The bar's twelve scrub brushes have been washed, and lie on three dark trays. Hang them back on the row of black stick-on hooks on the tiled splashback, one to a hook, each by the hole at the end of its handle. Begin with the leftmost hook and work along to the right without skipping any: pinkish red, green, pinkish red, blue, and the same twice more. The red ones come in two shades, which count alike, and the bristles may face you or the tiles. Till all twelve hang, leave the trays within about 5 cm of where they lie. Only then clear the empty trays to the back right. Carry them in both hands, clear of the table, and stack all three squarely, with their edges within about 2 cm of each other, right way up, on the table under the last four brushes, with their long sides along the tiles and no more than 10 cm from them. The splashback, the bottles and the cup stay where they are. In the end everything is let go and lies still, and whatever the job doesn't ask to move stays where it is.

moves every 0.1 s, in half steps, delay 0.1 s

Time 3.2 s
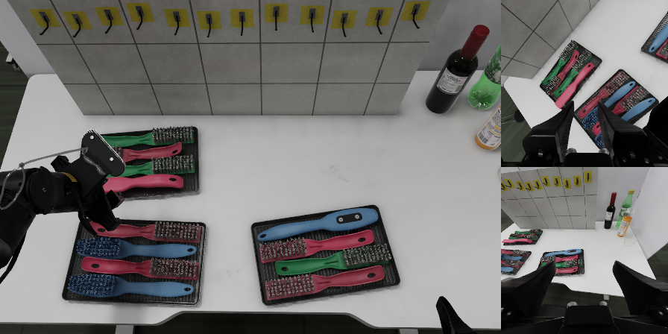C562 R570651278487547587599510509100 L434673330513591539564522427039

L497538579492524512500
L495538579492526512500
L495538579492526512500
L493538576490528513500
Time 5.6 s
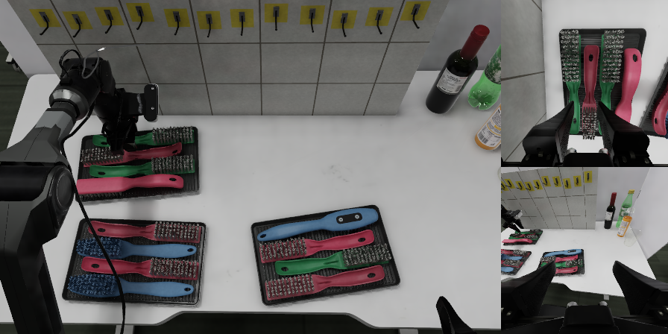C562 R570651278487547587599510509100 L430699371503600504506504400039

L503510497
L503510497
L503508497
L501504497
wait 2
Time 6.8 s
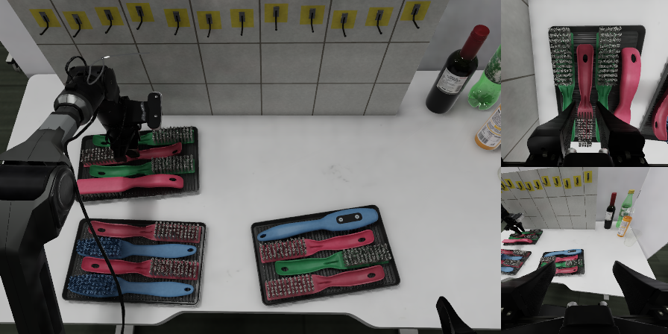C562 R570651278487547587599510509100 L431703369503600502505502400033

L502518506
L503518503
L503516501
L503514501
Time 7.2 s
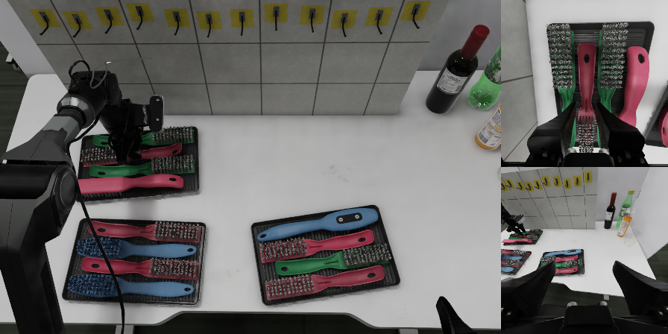C562 R570651278487547587599510509100 L431706369503600503505503400033

L503516501
L503516501
L503510501
L503504501
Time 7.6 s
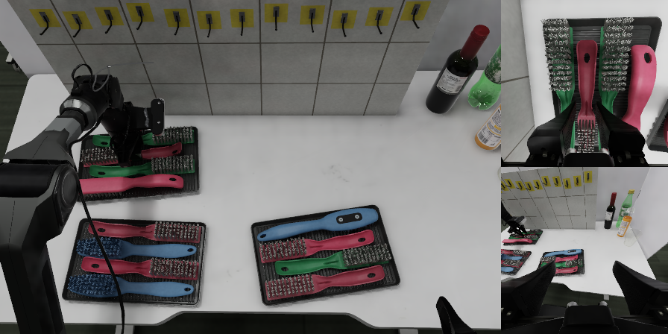C562 R570651278487547587599510509100 L431708369503600503506503400033

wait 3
L502500499
L502502499
L502504499
L502508499
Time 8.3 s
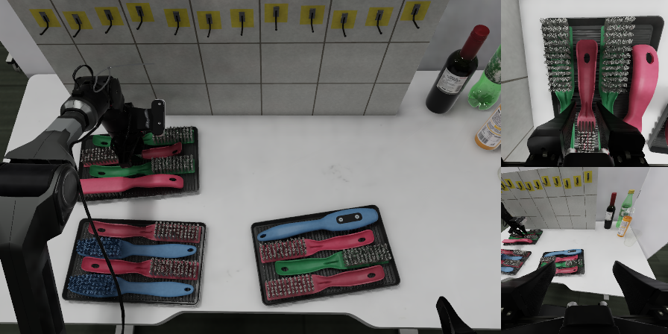C562 R570651278487547587599510509100 L431709369503600503506503400033

L502510499
L499514498
L499516498
L500516500
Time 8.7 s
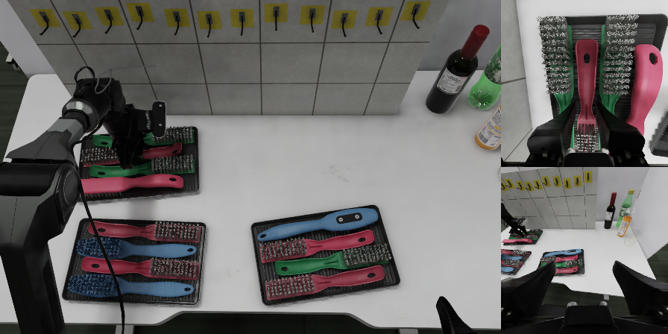C562 R570651278487547587599510509100 L432710369503600503505503400033

L500512500
L500506500
hold
hold
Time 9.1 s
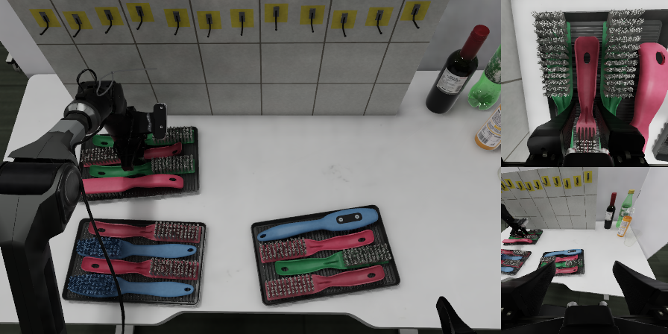C562 R570651278487547587599510509100 L432712369503600503506503400033

hold
L499500498500500500468
L499500498500500500468
L499500498500500500479
L499500498500500500479
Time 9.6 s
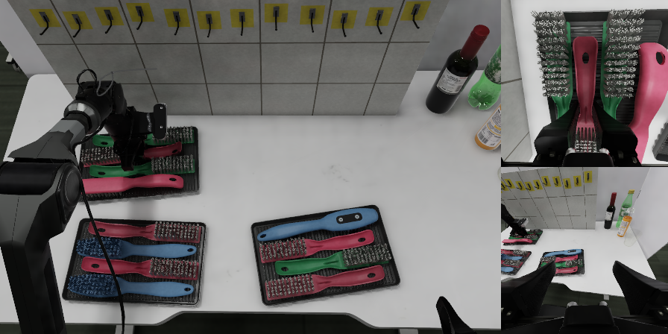C562 R570651278487547587599510509100 L432712369503600503506503400022

L500500500500500500479
L498456501504492500490
L497412503511482500490
L492400507519472499490
L489402511525464499490
L484426508528462500490
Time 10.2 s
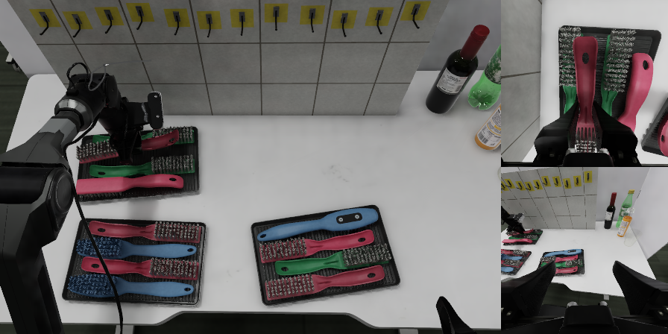C562 R570651278487547587599510509100 L432702370503599510516509402022

L479442513530460501490
L479448517535462501490
L478446520538462502490
L479444519540466499490
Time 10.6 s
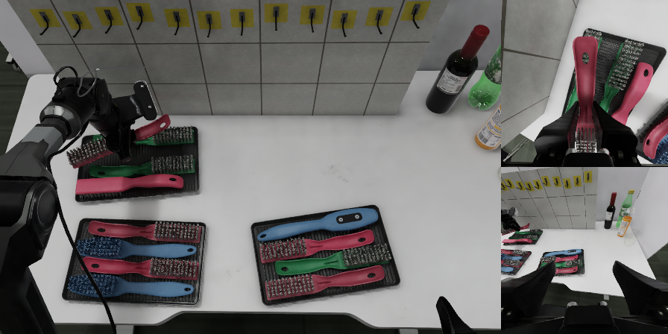C562 R570651278487547587599510509100 L429695370499597524538523410022

L480442521542468498490
L482440520545470493490
L484440519546470491490
L483438517544472487490
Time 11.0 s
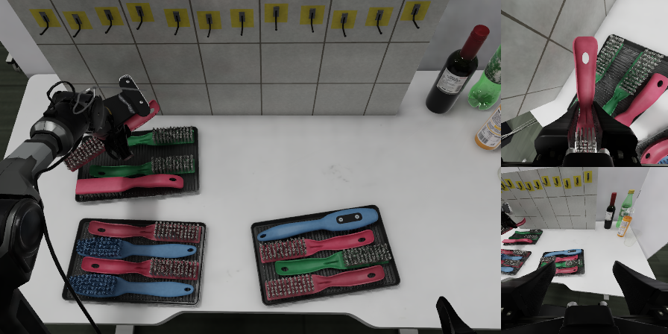C562 R570651278487547587599510509100 L427689371494590543554539425022

L481438518545474482490
L479438517544476480490
L477438518543476479490
L472440515542476475490
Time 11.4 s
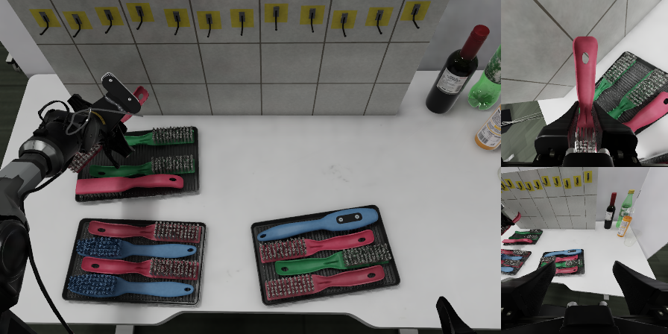C562 R570651278487547587599510509100 L425683372495580560568547443022

L471440514543476472490
L469438514542476470490
L471436514544476470490
L470436512543480468490
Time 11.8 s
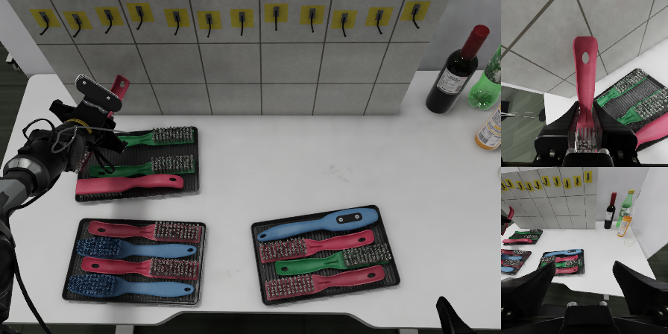C562 R570651278487547587599510509100 L421677373497567574581545462022

L470436512541482469490
L470434512541484467490
L471432509541486469490
L467428509541488467490
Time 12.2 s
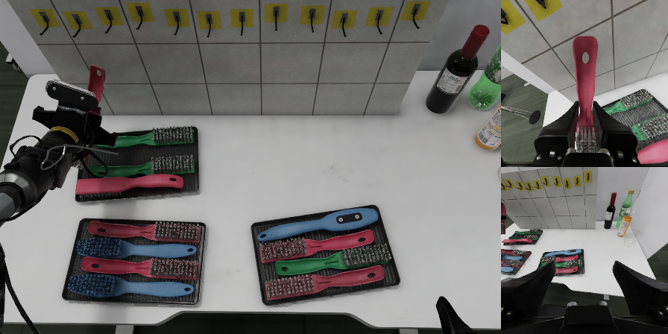C562 R570651278487547587599510509100 L417672374498553585592534480022

L464424506541488467490
L459418505541492467490
L458414502541494467490
L457414504540496465490
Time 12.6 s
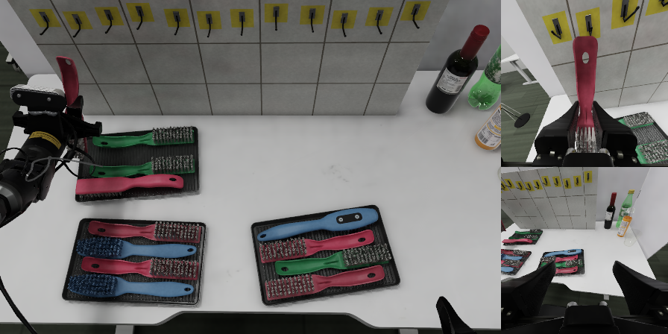C562 R570651278487547587599510509100 L411663374500536593598518494022

L458416508538498466490
L472438515528500478490
L487462520518502491490
L497478525510502498490
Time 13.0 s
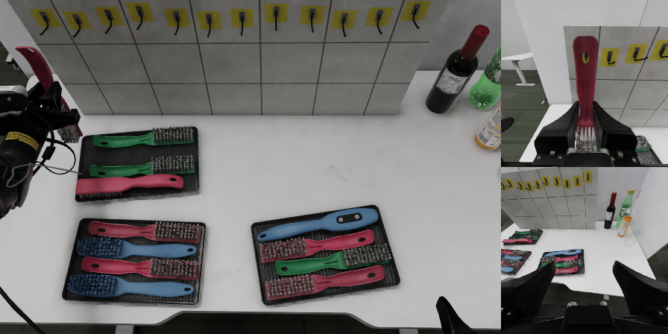C562 R570651278487547587599510509100 L405655375502521598600501498022

L497484520507502502490
L497482520508502503490
L497482520508500503490
L499480520508500503490
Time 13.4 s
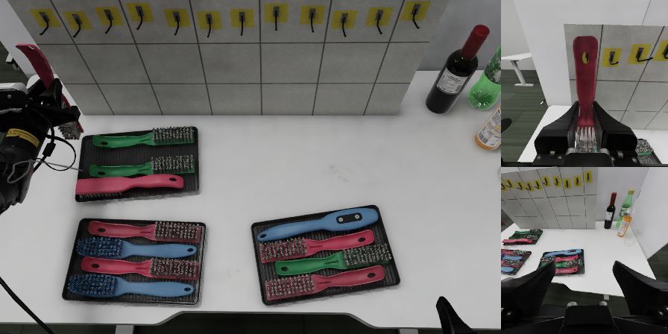C562 R570651278487547587599510509100 L404656377502521598600500498022

L498480518508500503490
L500478517507502502490
L500480515507502502490
L500480515507502502490
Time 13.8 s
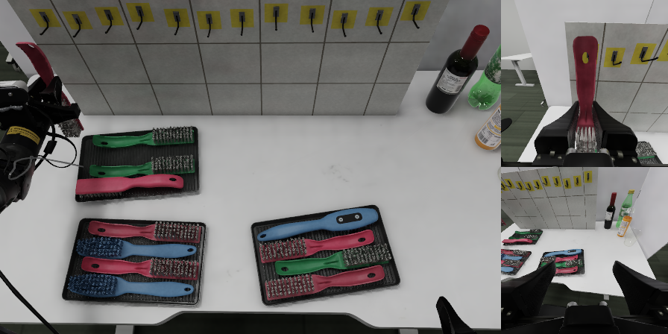C562 R570651278487547587599510509100 L404656379501520598600500499022

L501480514506502504490
L501478513506502504490
L500478511506502504490
L499480509505502502490
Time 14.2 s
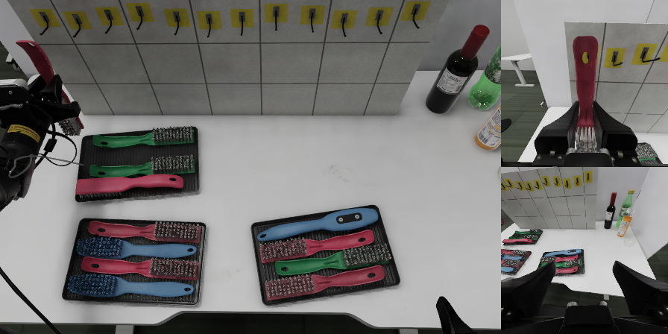C562 R570651278487547587599510509100 L404656380501520598600500499022

L501482508505502502490
L501482508505502502490
L500486506
L500490504
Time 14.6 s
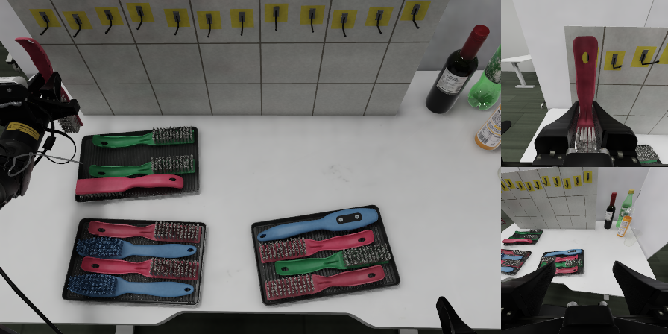C562 R570651278487547587599510509100 L404655380502519598600501498022

L501494502
hold
hold
L503502507
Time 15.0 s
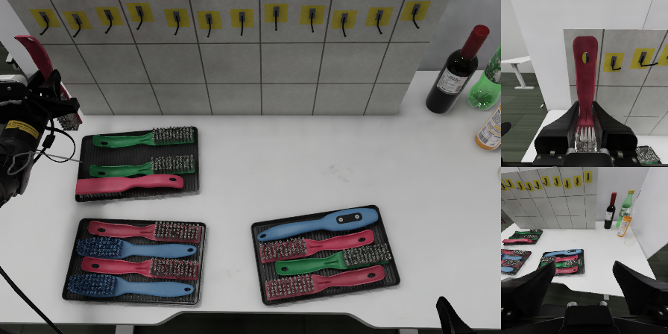C562 R570651278487547587599510509100 L404654381502518598600501498022

L504506511
L506510515500502500490
L508510514
L508508514
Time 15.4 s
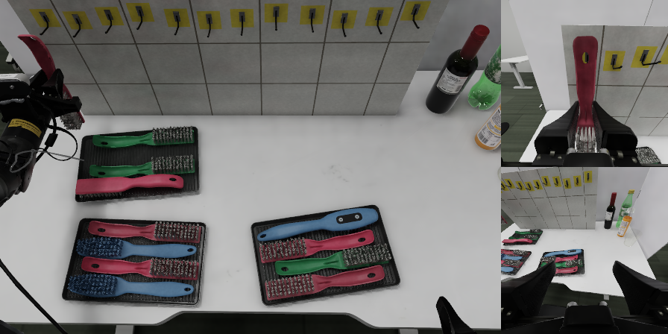C562 R570651278487547587599510509100 L405655382503518598600500497022

L506504510500502500490
L502502510
L499500509
L500500506
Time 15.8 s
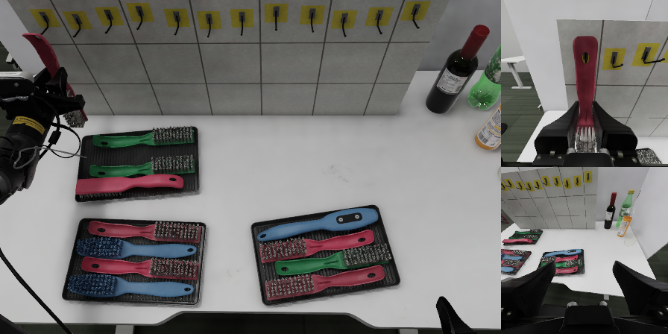C562 R570651278487547587599510509100 L405656384504518598600501496022

hold
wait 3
L503504503
L506504509
L504504509
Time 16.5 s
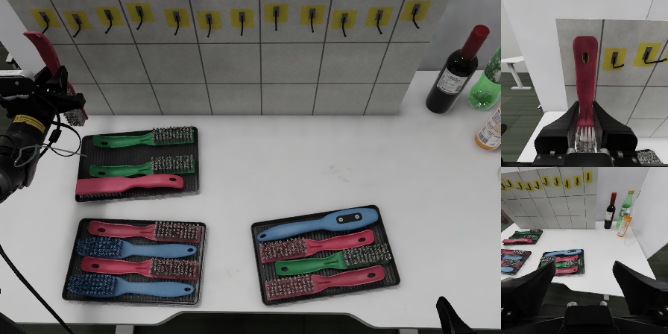C562 R570651278487547587599510509100 L406656385504518598600501496022

L499502509
L497504510500500500490
L496504512
L498506516
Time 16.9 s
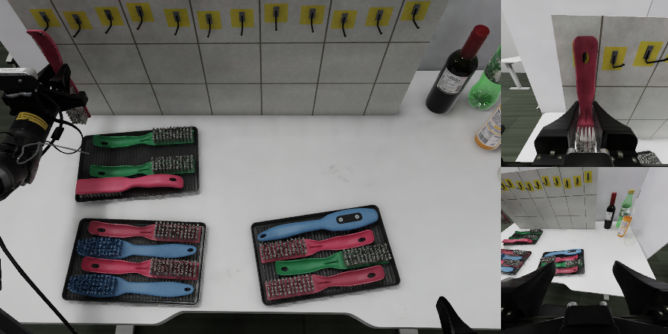C562 R570651278487547587599510509100 L406657387505518598600500495022

L498506518
L499506513
L499506513501500502490
L497508514
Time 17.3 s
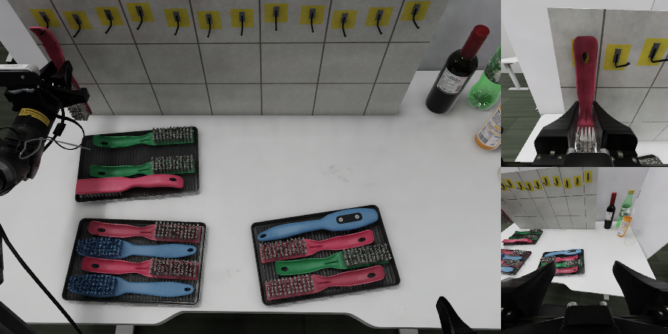C562 R570651278487547587599510509100 L406658389505518598600501494022

L497506514
L499506513500500500490
L499506513
L499506509
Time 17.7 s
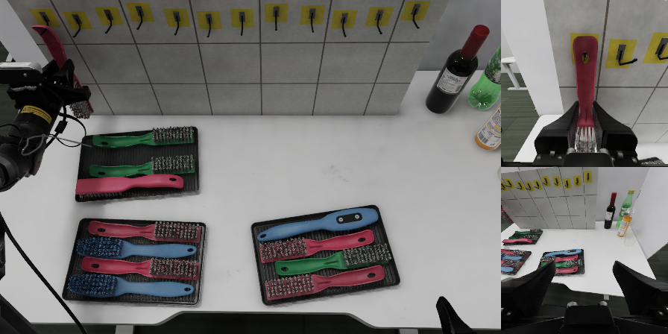C562 R570651278487547587599510509100 L406659392506518598600500494022

L499504503
hold
hold
hold
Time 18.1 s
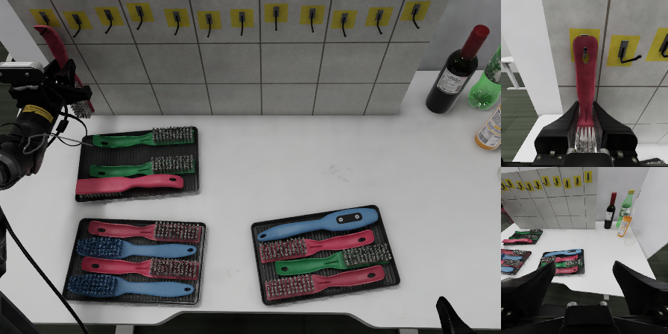C562 R570651278487547587599510509100 L406660392506519598600500494022

L498498501500500500517
L498498501500500500517
L498498501500500500513
hold
hold
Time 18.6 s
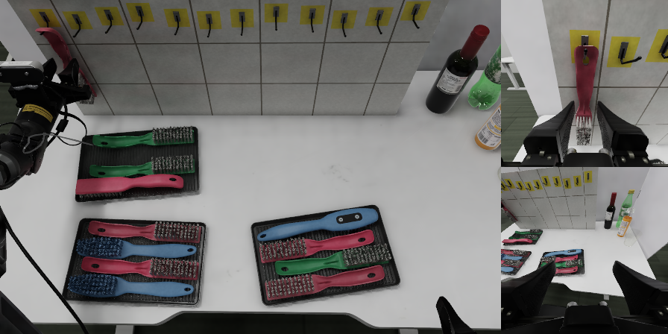C562 R570651278487547587599510509100 L406660393506518598600500494037

hold
hold
L499502477
L498502456
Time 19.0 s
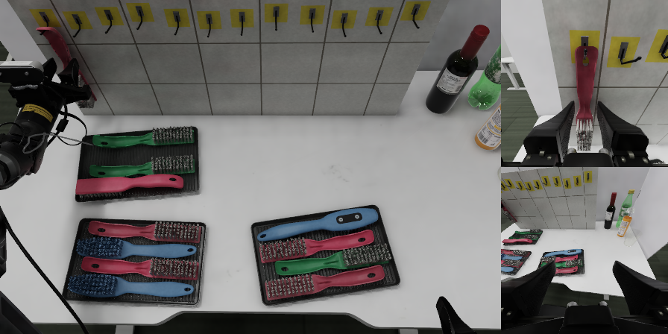C562 R570651278487547587599510509100 L406660393506518598600500494037

L499510438493498494500
L497514432489492487500
L500524451482488477500
L501536470476484471500
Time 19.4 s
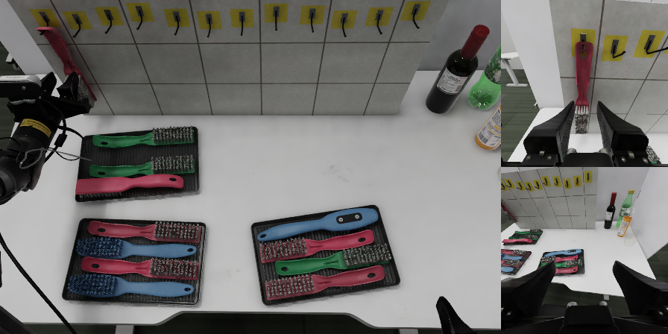C562 R570651278487547587599510509100 L407661384506521598600497495037

L500544485470480467500
L504548490467478466500
L507546491467478466500
L509540494468476468500
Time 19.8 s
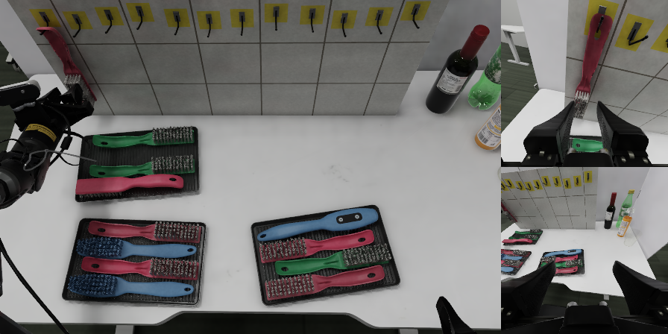C562 R570651278487547587599510509100 L407668382501536593598480507037

L509536494468474468500
L510534492469474469500
L511534489469474469500
L511534489469472471500
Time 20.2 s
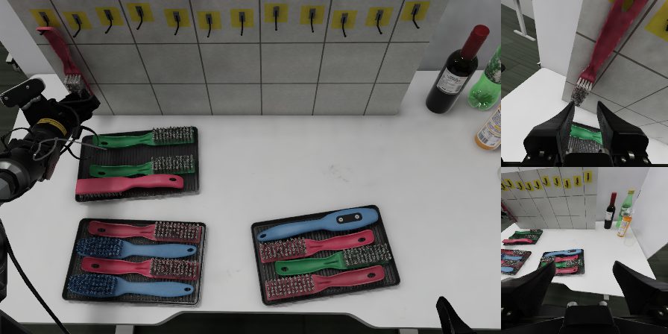C562 R570651278487547587599510509100 L409674381496551586591467524037

L513534489467470472500
L517536489466468475500
L519540488466466473500
L518544486466464473500
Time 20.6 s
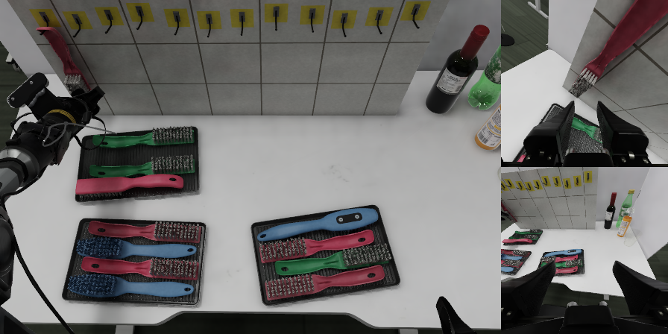C562 R570651278487547587599510509100 L412677381492564576580458543037

L518546484467464476500
L519548484468464478500
L521552481468462478500
L522556479467464481500
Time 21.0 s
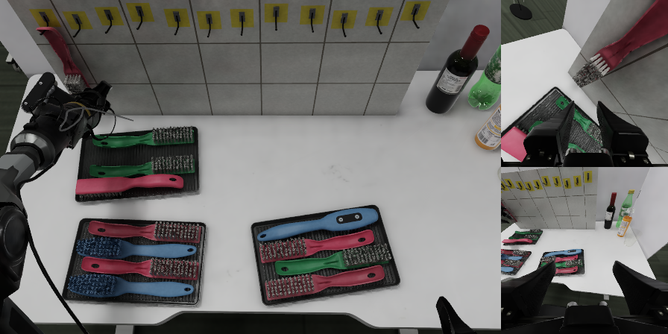C562 R570651278487547587599510509100 L416682380488576563564457564037

L522560474466464484500
L523562471466462484500
L525562471466460484500
L525560471467460483500
